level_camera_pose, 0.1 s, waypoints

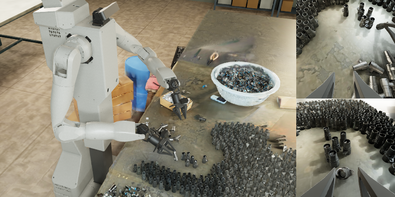R 136 1255 1299, 82 33 -47, -50 1 -87, 38. L 211 1180 1520, 29 71 -64, -92 1 -40, 30. Camera 1310, 0 56 83, 100 0 0
R534814575582533453450501413038 L553795630529571436408501460030

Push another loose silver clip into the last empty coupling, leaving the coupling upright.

R529804578579542455450501413068 L553795630529571436408501460031
